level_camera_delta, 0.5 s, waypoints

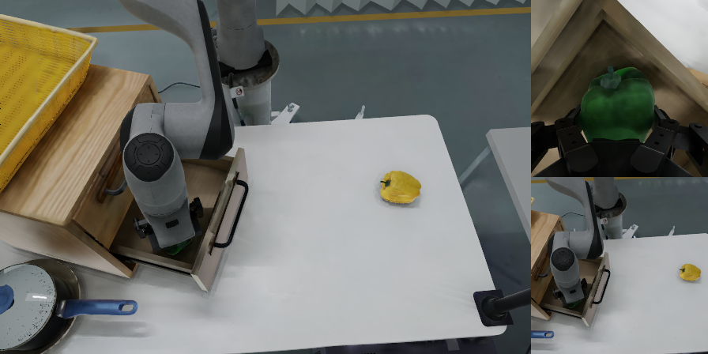R -219 773 293, -14 99 4, -91 -11 -41, 70. Camera 884, -2 88 48, 100 2 0

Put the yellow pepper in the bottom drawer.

R549433512509468496515
